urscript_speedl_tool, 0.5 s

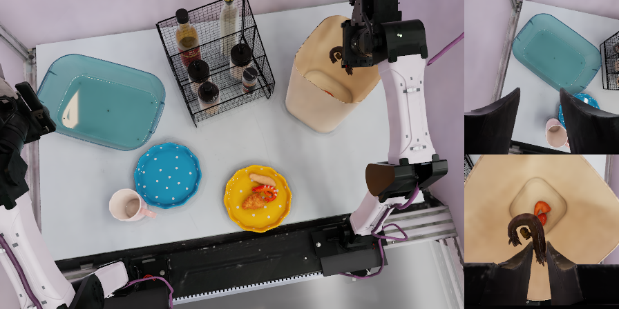R 274 773 443, -1 86 51, 100 -1 5, 17. L -405 661 261, -28 58 76, 94 0 34, 54. Camera 1046, -1 97 26, 100 1 0

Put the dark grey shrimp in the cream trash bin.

speedl(in_tool([-0.107, -0.006, 0.161, 0.02, -0.14, -0.01]), a=5) # right
rq_move(255) # right
speedl(in_tool([0.000, 0.000, 0.000, 0.00, 0.00, 0.00]), a=5) # left
rq_move(93) # left
